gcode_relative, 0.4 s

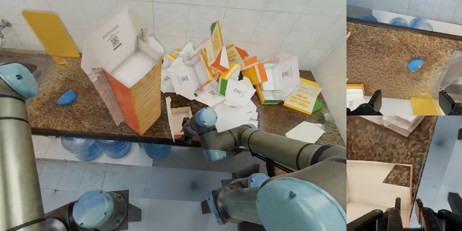R 321 -65 59, 24 17 -96, -97 -3 -25, 25. L 379 530 431, 49 1 -87, 0 100 1, 88. Camera -64 64 914, 50 -9 -86, -10 -99 4

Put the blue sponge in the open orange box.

T1 G91 G1 X-2.0 Y-1.8 Z20.1 A0.0 B0.0 C0.0 S25.3
